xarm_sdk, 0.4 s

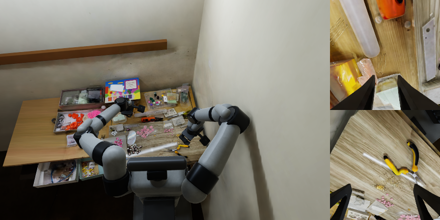R 297 -176 120, -2 0 -100, -71 70 1, 89. L 512 201 39, 1 0 -100, -99 16 -1, 31. Camera -188 -23 1191, 54 -1 -84, -2 -100 0
right.set_servo_cartesian([297.1, -175.8, 119.6, 179.2, -1.1, -134.6])
right.set_gripper_position(842)
left.set_servo_cartesian([511.8, 201.5, 39.3, -179.3, 0.4, -99.0])
left.set_gripper_position(293)

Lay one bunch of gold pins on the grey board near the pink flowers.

left.set_servo_cartesian([517.4, 200.7, 33.4, -179.9, 0.2, -99.6])
left.set_gripper_position(287)
